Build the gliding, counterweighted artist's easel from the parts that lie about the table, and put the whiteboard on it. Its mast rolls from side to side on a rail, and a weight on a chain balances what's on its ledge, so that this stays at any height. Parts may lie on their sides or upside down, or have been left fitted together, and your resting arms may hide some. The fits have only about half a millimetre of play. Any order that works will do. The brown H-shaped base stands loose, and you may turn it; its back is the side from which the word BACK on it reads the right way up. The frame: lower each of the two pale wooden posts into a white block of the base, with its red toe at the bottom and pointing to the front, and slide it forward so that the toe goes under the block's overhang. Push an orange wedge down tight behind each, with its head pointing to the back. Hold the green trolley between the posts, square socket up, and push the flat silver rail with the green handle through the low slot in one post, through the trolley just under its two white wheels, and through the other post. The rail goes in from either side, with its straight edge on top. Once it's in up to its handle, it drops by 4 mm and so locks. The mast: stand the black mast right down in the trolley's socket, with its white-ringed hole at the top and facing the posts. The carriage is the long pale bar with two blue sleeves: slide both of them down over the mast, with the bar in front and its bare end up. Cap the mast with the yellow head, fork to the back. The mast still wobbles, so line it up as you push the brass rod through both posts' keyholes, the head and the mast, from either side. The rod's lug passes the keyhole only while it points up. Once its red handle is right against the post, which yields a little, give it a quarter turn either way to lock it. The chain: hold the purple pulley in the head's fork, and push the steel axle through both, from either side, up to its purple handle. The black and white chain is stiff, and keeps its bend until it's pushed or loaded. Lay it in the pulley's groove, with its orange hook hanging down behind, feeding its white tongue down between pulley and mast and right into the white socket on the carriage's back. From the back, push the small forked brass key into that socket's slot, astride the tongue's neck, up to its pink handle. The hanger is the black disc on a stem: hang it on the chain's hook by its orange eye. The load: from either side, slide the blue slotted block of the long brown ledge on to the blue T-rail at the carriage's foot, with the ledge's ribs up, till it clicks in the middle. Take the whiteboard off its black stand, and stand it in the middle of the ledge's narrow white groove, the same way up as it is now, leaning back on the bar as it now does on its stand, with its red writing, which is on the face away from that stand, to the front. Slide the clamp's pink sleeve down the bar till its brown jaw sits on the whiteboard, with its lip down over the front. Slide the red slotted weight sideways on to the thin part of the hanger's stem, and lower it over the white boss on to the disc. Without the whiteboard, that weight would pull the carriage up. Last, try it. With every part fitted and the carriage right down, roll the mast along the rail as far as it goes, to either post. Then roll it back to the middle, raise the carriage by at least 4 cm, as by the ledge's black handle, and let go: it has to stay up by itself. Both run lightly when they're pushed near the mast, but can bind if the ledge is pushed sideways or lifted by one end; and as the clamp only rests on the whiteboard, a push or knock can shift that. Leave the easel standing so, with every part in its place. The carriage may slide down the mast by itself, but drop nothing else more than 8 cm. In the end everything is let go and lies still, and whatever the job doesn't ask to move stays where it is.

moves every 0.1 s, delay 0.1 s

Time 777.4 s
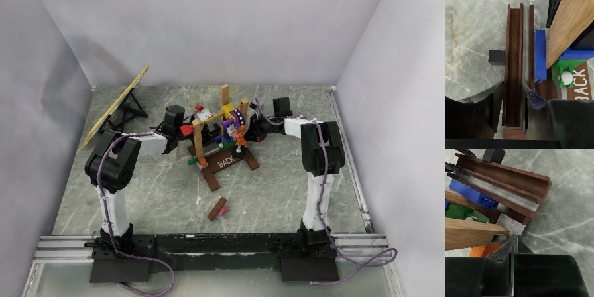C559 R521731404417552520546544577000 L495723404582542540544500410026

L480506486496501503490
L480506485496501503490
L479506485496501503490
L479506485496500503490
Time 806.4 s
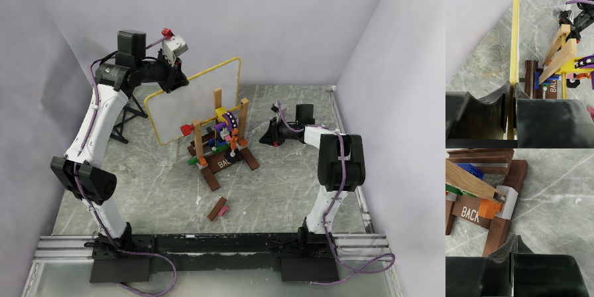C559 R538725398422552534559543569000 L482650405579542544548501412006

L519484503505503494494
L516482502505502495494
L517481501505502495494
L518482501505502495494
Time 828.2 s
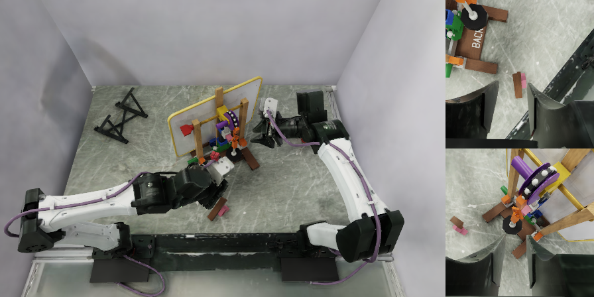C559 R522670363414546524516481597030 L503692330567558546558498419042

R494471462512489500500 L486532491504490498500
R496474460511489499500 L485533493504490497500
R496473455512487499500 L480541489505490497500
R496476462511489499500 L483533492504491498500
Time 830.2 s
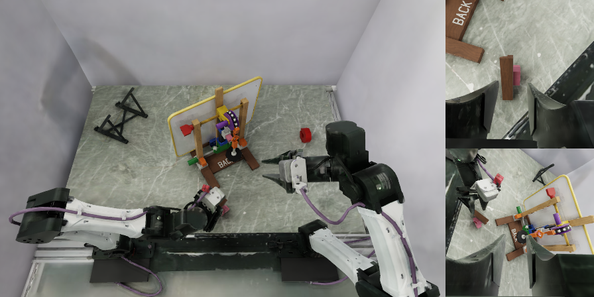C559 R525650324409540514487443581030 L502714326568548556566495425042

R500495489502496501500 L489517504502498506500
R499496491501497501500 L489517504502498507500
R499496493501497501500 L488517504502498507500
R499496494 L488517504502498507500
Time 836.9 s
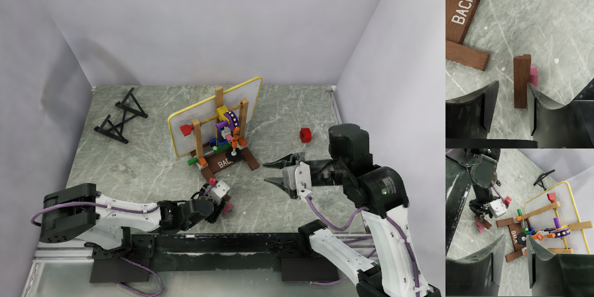C559 R525649321409539511484441579030 L504724335564552557567499426042

L508499497
L508498498
L508498498
L508498498
L508498498
L509495497499501499512
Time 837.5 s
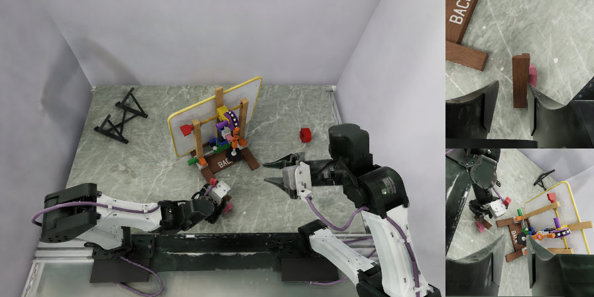C559 R525649321409539511484441579030 L504725335564552556567499425042

L510493497500501499512
L511491497500501499509
L511491499
L510494500
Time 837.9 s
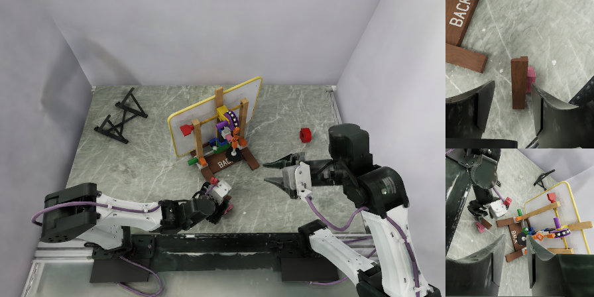C559 R525649321409539511484441579030 L505723335564552557567499425053

L510497501
L509500502
L510501503
L511499503
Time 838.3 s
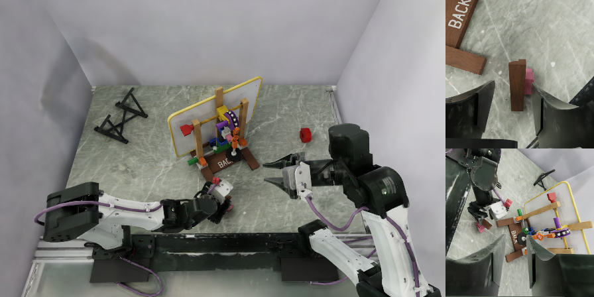C559 R525649321409539511484441579030 L506724335563553556567500425053

L513497503
L514495505
L516494505500501496500
L515493503500501496500
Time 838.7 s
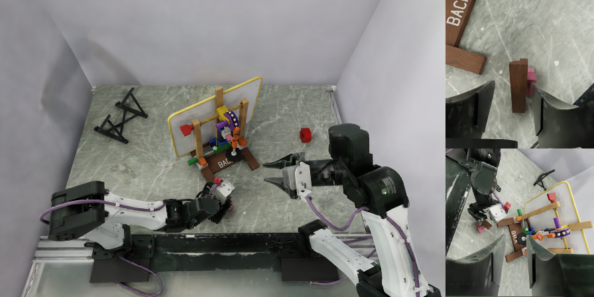C559 R525649321409539511484441579030 L506726337562554557567501426053

L514492501500502496500
L512493500500502496500
L511493500500502496500
L511493500500501496500
L511493500500501496500
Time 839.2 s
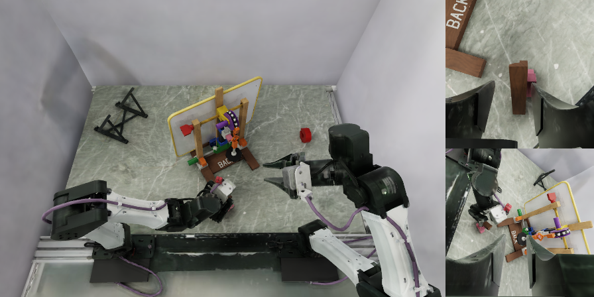C559 R525649321409539511484441579030 L507726337562554557567501426053

L511493500500501497500
L511493500500501497500
L511493500500501497500
L510494500500501497500
L510494500500501497500
L509495500500501497500
L508495499500501497500
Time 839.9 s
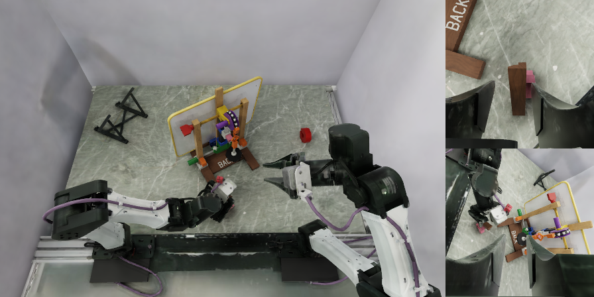C559 R525649321409539511484441579030 L508726337562554557567501426053

L508495500500501497500
L508495499500501497500
L507495500500501497500
L508495499500501497500
L508495500500501497500
L508495499500501497500
L507495500500501497500
L507495499500501497500
L507495500500501497500
L508495499500501497500
L507495500500501497500
L508495499500501497500
L509494499500501497460
L511492499500501497460
L511492499500501497460
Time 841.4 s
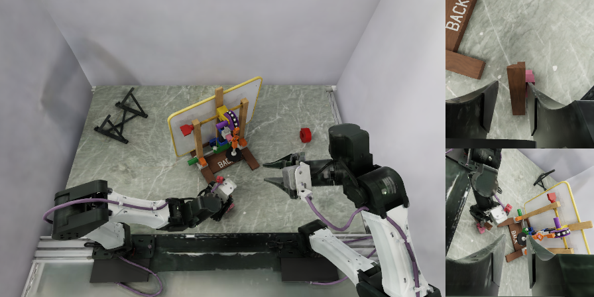C559 R525649321409539511484441579030 L509725337563553557567500426022

L508495499500501498478
L506497499500501499479
L505497499500501499479
L505497500
L505497499
L505497499
L506497499
L505496499
L505497500
L505496499
L505496499
L506496499
L505496499
L505496499
L506496499
L505496499
L505496499
L505496499
L505497500
L505496500
L505497499
L505497499
L505497499
L505497499
L505497499
L504498499
L504498499
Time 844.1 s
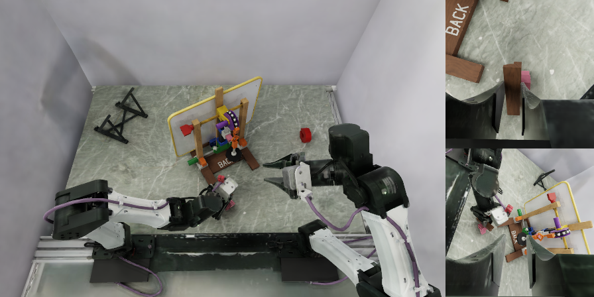C559 R525649321409539511484441579030 L510724338563552557567500426022

L503498499
L503499499
L501486498
L500474496
L499457495498500495490
L498444494496500491490
L501449494492500485490
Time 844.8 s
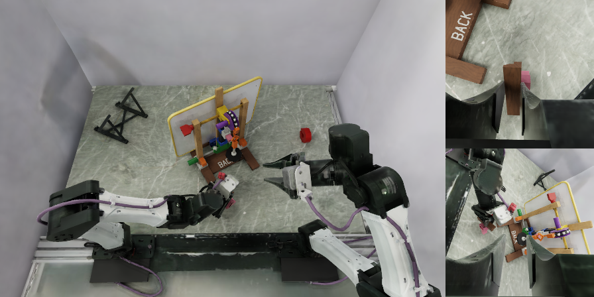C559 R525649321409539511484441579030 L510714337565550557567498426022

L504462496489499482490
L505475497486500480490
L507479498485500478490
L509473497485501474490
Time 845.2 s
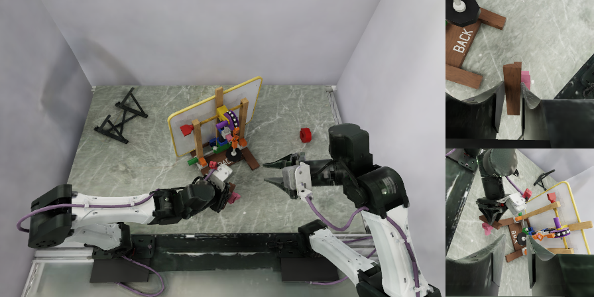C559 R525649321409539511484441579030 L511703338572544554566480427022

L511468496486502471490
L510465496487503470490
L510463496487504470490
L508460495488506469490
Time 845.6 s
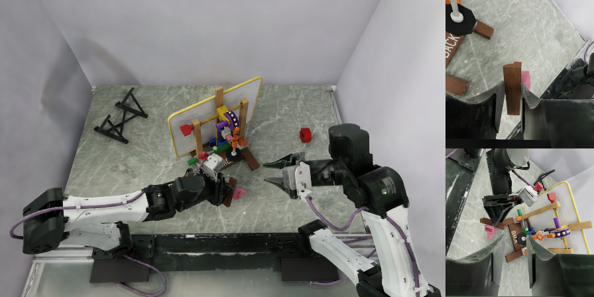C559 R525649321409539511484441579030 L512695340581531550559458431022

L506458494489507468490
L503456492490508468490
L501453491491509468490
L498449489492511468490
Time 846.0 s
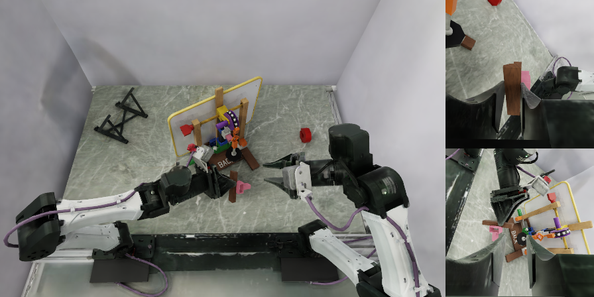C559 R525649321409539511484441579030 L512685341588514546544438435022

L494447487493512468490
L490447484494514468490
L487446481496515468490
L483446478497517469490
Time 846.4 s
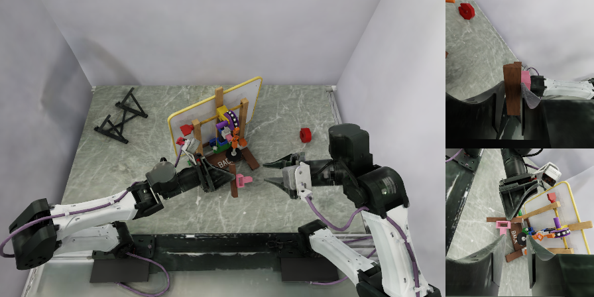C559 R525649321409539511484441579030 L510672340592492539520425437022

L480446476499519470490
L483445474501519473490
L488447473502519475490
L496460477502516482490
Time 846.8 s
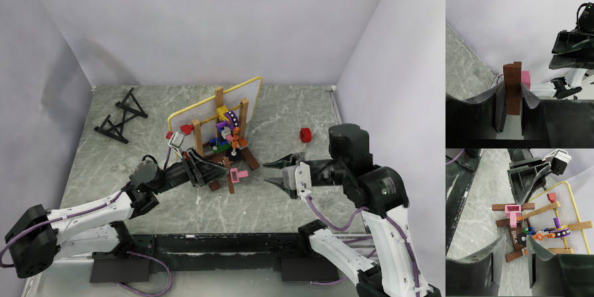C559 R525649321409539511484441579030 L505659337591469528494423436022

L501472483502511488490
L505482490501507493490
L506483493502505495490
L507483494502504495490
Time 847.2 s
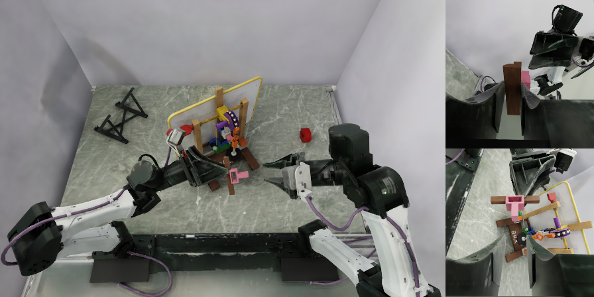C559 R525649321409539511484441579030 L506654335590463522485424437022

L507484494502504496490
L506487494501503496490
L503489494501503496490
L501491494501503496490
